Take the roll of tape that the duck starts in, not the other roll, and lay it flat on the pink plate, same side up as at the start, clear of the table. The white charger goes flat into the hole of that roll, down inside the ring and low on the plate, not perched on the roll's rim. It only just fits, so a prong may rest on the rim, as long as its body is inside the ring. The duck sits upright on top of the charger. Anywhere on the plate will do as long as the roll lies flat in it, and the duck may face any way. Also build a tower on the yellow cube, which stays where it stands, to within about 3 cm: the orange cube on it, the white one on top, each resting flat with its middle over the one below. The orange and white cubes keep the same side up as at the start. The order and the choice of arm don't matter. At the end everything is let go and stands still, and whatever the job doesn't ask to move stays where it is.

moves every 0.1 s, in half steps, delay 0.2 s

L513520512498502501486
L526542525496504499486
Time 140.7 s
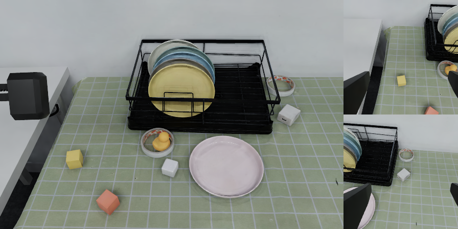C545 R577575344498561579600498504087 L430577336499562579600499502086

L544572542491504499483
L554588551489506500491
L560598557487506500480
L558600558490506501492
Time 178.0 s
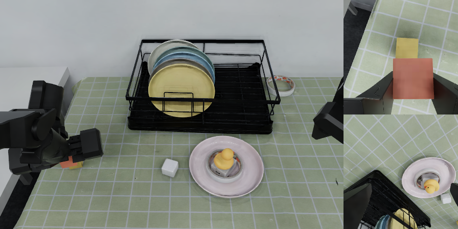C545 R567609346480596517435500424086 L430641351490589544597499525029

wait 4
L494502525500504500500
L489508553501508502500
L487518553503508501500
L488528538500506500500
L494528519
L499522509
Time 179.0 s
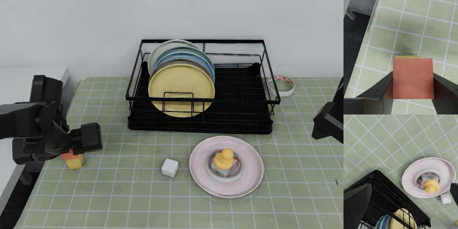C545 R567609346480596517435500424086 L428645360491589544598499521029

L500512500500502500527
L500504500500502500527
L500500500500500500517
hold
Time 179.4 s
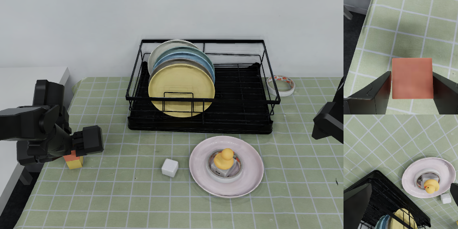C545 R567609346480596517435500424086 L428648361492589544598499519058

hold
hold
hold
hold
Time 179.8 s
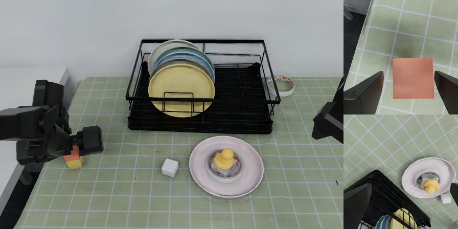C545 R567609346480596517435500424086 L428648361492589544598499519055

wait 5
L501480496
L501458491
L517446488500504500500
L533448484500508500500
L568470482500518500508
L598488483502524499508
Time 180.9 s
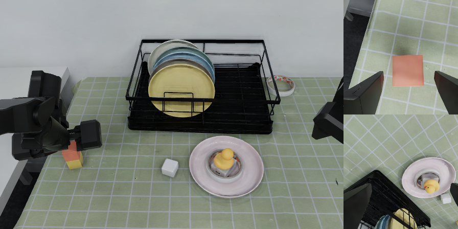C545 R567609346480596517435500424086 L431639359493589544599499517055

L617506482500528500505
L617512482500530500500
L617514482500530500500
L615516483500530500500
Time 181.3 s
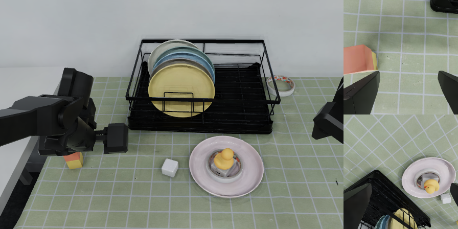C545 R567609346480596517435500424086 L452638356502589545600499498064

L615514483500530500500
L616514485500530500500
L601514486500526500500
L587510488500522500500
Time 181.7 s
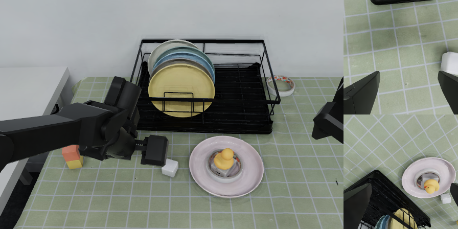C545 R567609346480596517435500424086 L475641352511589544597499478064

L563506493500516500500
L549504494500512500500
L522504496500506500500
L508502499
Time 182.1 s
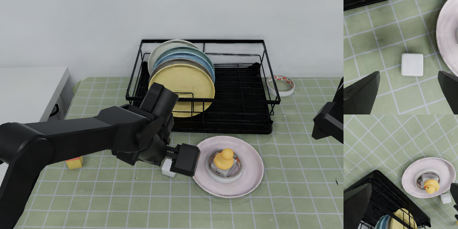C545 R567609346480596517435500424086 L489643351517589542594499466064

hold
hold
hold
hold
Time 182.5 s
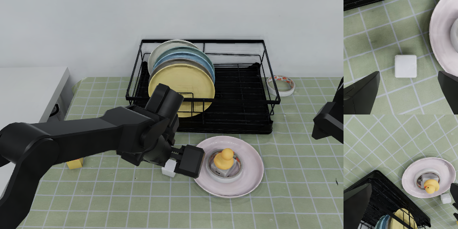C545 R567609346480596517435500424086 L490643351517589542594499465064

L501526508500500500495
L503550516500500500495
L505560513
L503554509
L501540508
L501530504
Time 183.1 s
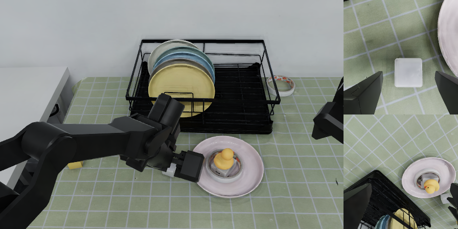C545 R567609346480596517435500424086 L490653353517589542594499465057

L501516502500500500465
L502506499500500500465
L500500500500500500478
L500500500500500500494
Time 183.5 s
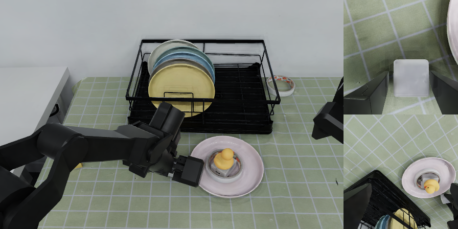C545 R567609346480596517435500424086 L490657354517589542594499465029

L500500500500500500494
L500500500500500500494
L500500500500500500504
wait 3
L497478499
L493454498
L457440498500488500500
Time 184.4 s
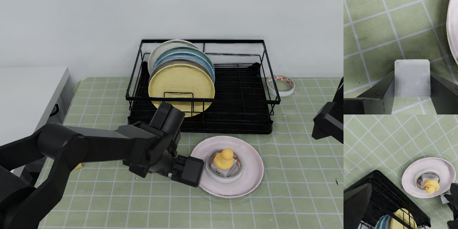C545 R567609346480596517435500424086 L490656353517589542594499465029

L421442498500478500500
L391456498500472500500
L380466496500470500500
L375470495500468500500
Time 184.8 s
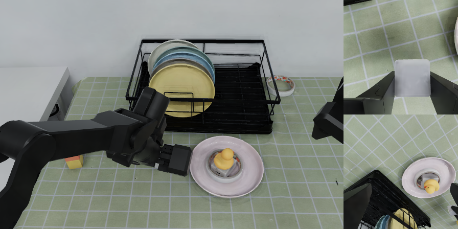C545 R567609346480596517435500424086 L477645353512589544597498476029

L375470495500466500500
L376468497500466500500
L380468496500468500500
L391472496500472500500
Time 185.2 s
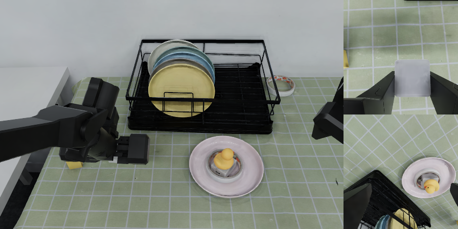C545 R567609346480596517435500424086 L452639352502589545600498499029

L403478496500476500500
L429484497500482500500
L448486497500486500500
L476492498500494500500
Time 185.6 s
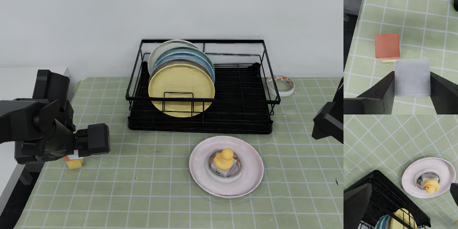C545 R567609346480596517435500424086 L433634352494589545599498517029

L492494501
hold
hold
hold
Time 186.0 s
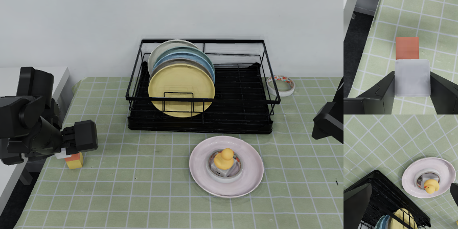C545 R567609346480596517435500424086 L430633352493589544598498520029

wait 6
L496504525
L489510553
L489518553
L491528539
L496530518
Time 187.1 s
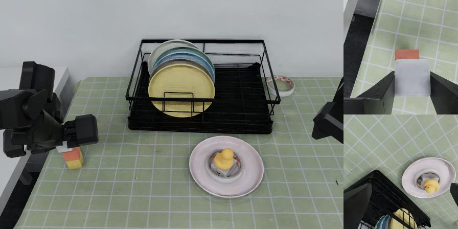C545 R567609346480596517435500424086 L428635359493589544598498520029

L498524507
L501512502502500499527
L500506500500500500527
L500502500500500500517
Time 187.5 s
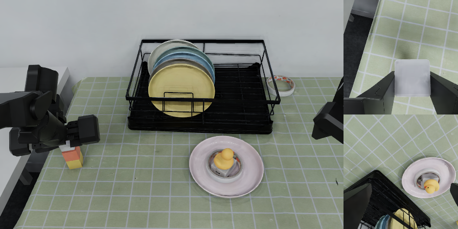C545 R567609346480596517435500424086 L428640361493589545598498519038

hold
hold
hold
hold
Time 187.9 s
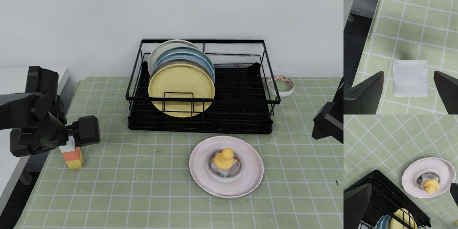C545 R567609346480596517435500424086 L428640361493589545598498519055

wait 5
L501476496
L501454491
L503430478500502500515
L503418467501504502515
L504432465501506502523
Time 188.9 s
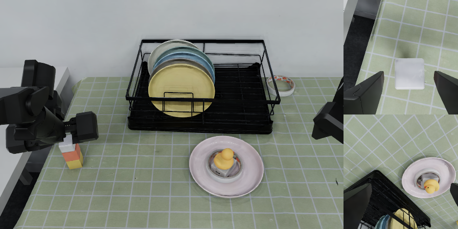C545 R567609346480596517435500424086 L428632359493589545598498519062

L504452469500506500514
L504478482500504500509
L500492494
hold
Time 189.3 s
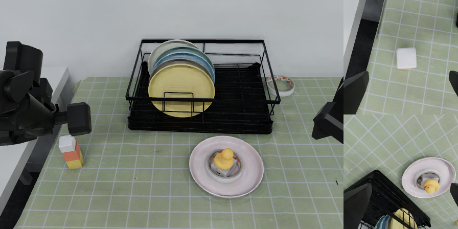C545 R567609346480596517435500424086 L429621353494589545599498516087

hold
hold
hold
hold
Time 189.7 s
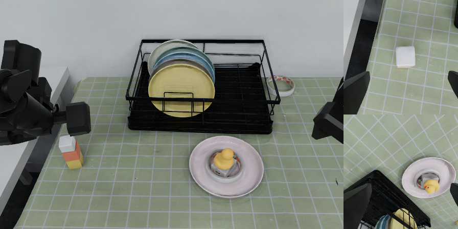C545 R567609346480596517435500424086 L429621353494589545599498515086

hold
hold
hold
hold
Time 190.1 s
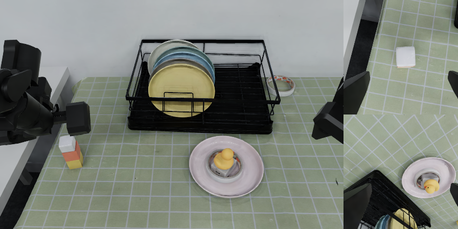C545 R567609346480596517435500424086 L429621354494589545599498515086

hold
hold
hold
hold
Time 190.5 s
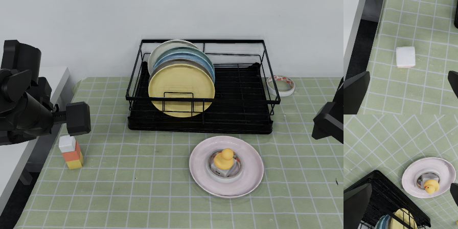C545 R567609346480596517435500424086 L429621354494589545599498515086

done
